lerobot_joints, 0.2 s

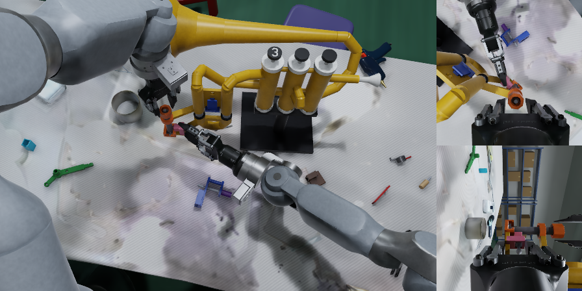R joints -19 75 -59 70 -41 7 22, 515 244 171, 36 93 -1, 0 1 100, 35. L joints 111 70 -38 -88 -46 -19 49, 509 276 264, 1 0 -100, -79 61 0, 38. Camera 95 58 1046, 41 9 -91, 21 -98 0
{"right_j1.pos": -18.6, "right_j2.pos": 74.8, "right_j3.pos": -59.3, "right_j4.pos": 70.1, "right_j5.pos": -40.7, "right_j6.pos": 7.3, "right_j7.pos": 21.5, "right_grip.pos": 34, "left_j1.pos": 111.0, "left_j2.pos": 70.2, "left_j3.pos": -38.4, "left_j4.pos": -88.3, "left_j5.pos": -46.2, "left_j6.pos": -19.1, "left_j7.pos": 49.2, "left_grip.pos": 37}

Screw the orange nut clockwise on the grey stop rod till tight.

{"right_j1.pos": -18.6, "right_j2.pos": 74.8, "right_j3.pos": -59.3, "right_j4.pos": 70.1, "right_j5.pos": -40.7, "right_j6.pos": 7.3, "right_j7.pos": 21.5, "right_grip.pos": 0, "left_j1.pos": 111.2, "left_j2.pos": 70.6, "left_j3.pos": -38.0, "left_j4.pos": -87.5, "left_j5.pos": -55.9, "left_j6.pos": -9.0, "left_j7.pos": 51.7, "left_grip.pos": 38}
